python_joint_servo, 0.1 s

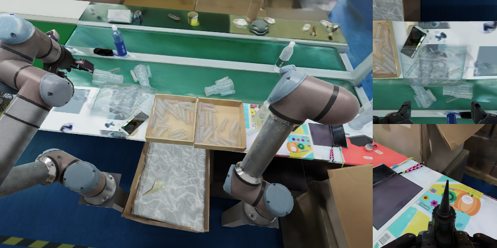R joints 67 -61 98 -101 -126 -50, 465 -605 67, -55 -40 -73, -59 81 1, 23. L joints 72 -126 112 -101 -83 -15, 370 439 421, 46 -1 -89, 1 100 -1, 87. Camera -171 -30 1003, 51 3 -86, 11 -99 2
right.servo_j([1.173, -1.056, 1.714, -1.770, -2.199, -0.869])
right.gripper.move(0.023)
left.servo_j([1.250, -2.206, 1.955, -1.770, -1.440, -0.267])
left.gripper.move(0.087)

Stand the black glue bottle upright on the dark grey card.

right.servo_j([1.160, -1.061, 1.674, -1.706, -2.185, -0.835])
right.gripper.move(0.000)
